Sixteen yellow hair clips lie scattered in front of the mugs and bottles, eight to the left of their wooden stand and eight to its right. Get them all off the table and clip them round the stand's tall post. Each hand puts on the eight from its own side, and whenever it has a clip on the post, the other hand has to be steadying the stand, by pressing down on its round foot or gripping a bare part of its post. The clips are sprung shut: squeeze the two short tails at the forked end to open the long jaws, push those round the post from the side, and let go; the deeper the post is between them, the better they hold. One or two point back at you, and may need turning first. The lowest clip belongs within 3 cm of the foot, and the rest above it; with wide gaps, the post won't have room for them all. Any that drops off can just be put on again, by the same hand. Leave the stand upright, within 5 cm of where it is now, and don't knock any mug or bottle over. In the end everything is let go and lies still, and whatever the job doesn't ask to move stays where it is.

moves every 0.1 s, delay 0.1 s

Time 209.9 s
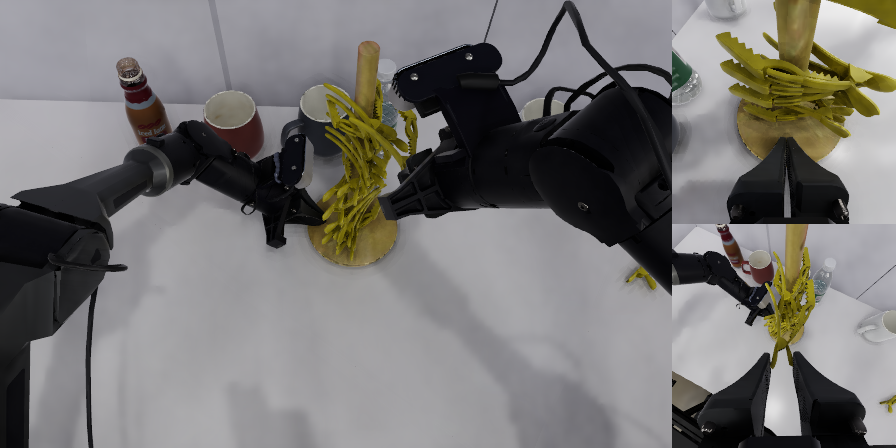C558 R522605325469581550587503549023 L497670360573569500498502400000

R500495502 L496509498
R500496501 L496509498
R500498501 L497509498
L497509498
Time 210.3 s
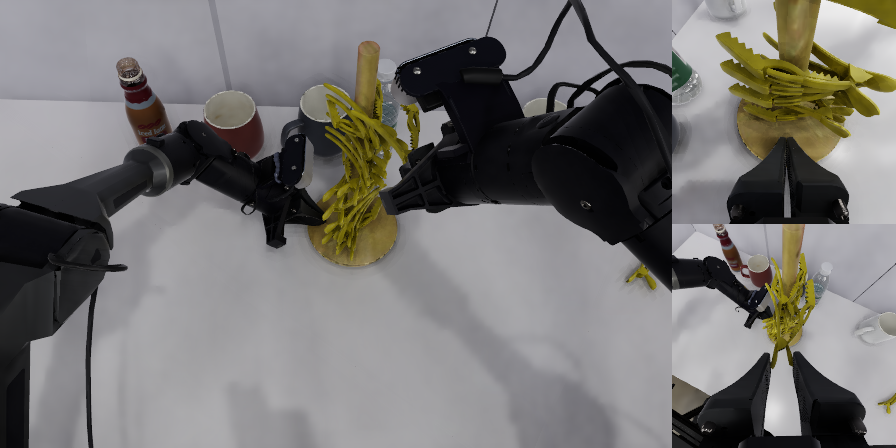C558 R523603326469580552587502548023 L497670360573569500498502400000

L497509498
L497509498
L496509498
R500501506 L496509498
R499501513 L497509498
R493502522 L497509498
R489504528 L497509498
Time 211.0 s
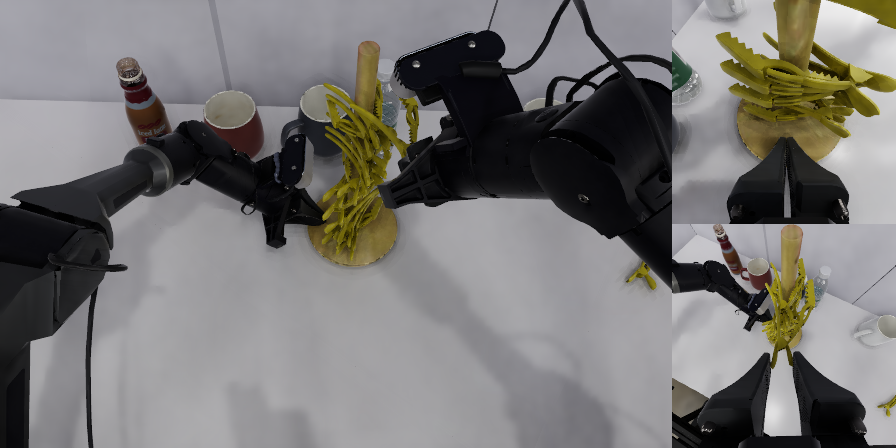C558 R522603328469579553587502548023 L497670360573569500498502400000

R484506529 L496509498
R483506527 L497509498
R485505523 L497509498
R488505519 L497509498
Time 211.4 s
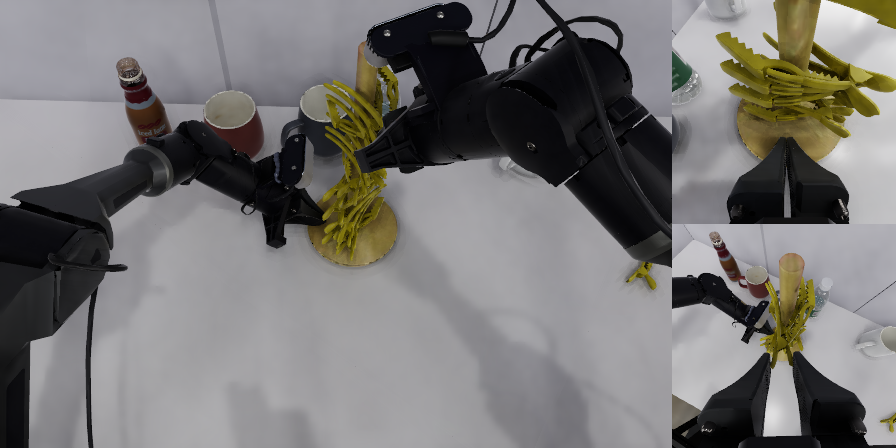C558 R517604337469579553587501549023 L497670360573569500498502400000

R493504513 L496509498
R496504508 L496509498
R499504504 L497509498
R499504501 L497509498
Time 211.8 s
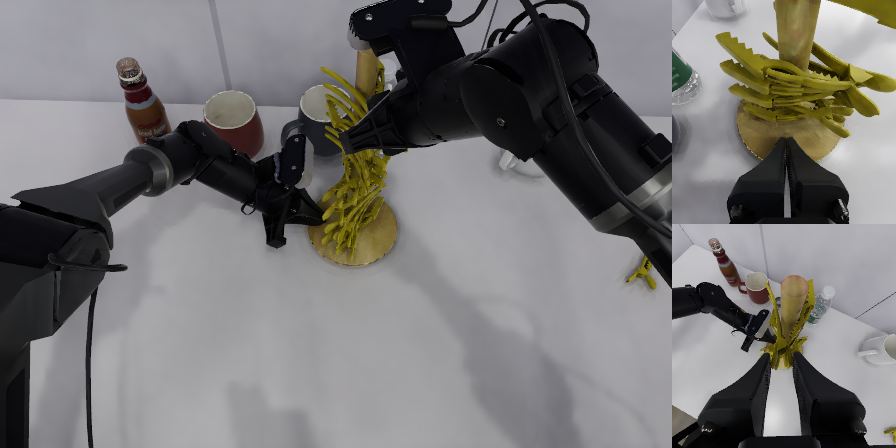C558 R515604342469578554587501548023 L497670360573569500498502400000

R499504501 L497509498
R499503500 L497509498
R499503500 L497509498
R499503500 L496509498
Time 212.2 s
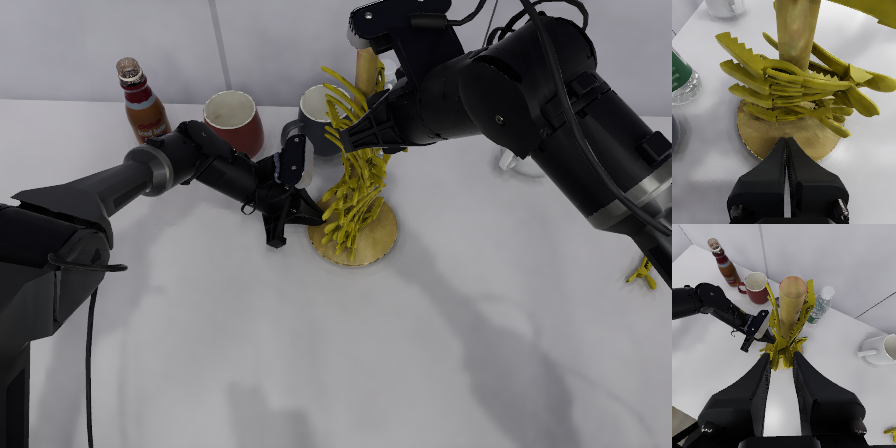C558 R515604342469579554588501548023 L497670360573569500498502400000

R500503500499499500519 L496509498
R500503499499499500519 L497509498
R504502491499500500516 L497509498
R510501483 L497509498
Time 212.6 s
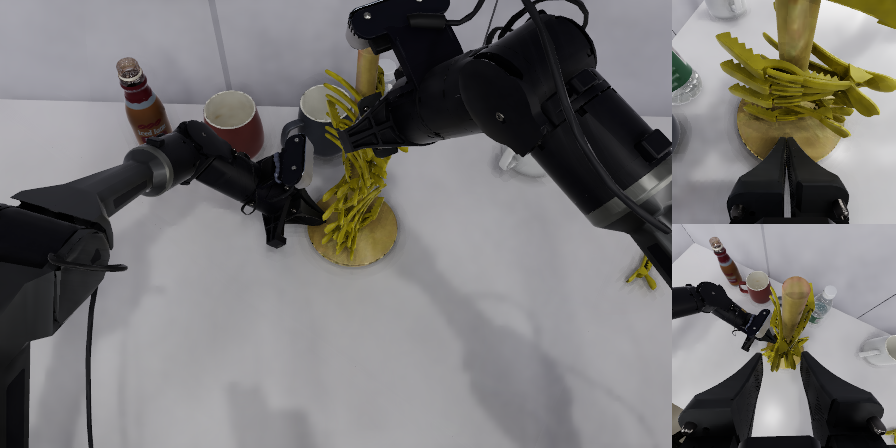C558 R514605342468579552587502549040 L497670360573569500498502400000

R523501469500504500500 L497509498
R534499459502506501500 L497509498
R549510466504511501500 L497509498
R560523478504514501500 L496509498
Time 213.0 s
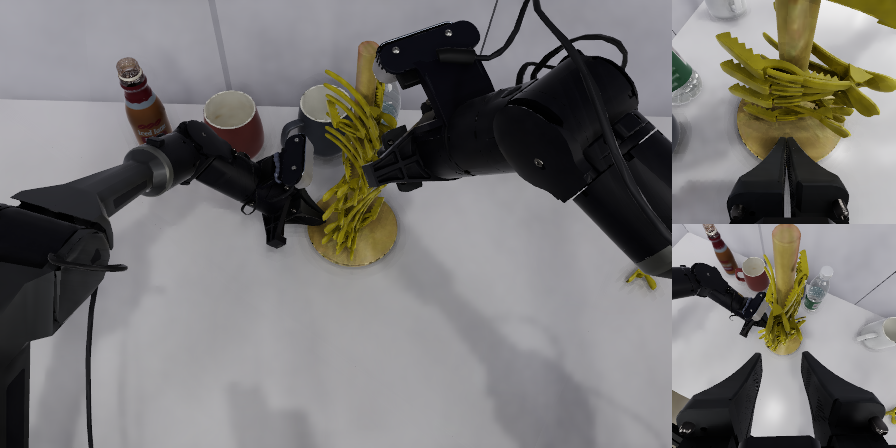C558 R520607334470581551588503547040 L497670360573569500498502400000

R566535492505516500507 L496509498
R569541501505517500507 L496509498
R569543505506518500506 L497509498
R569543507506518501500 L497509498
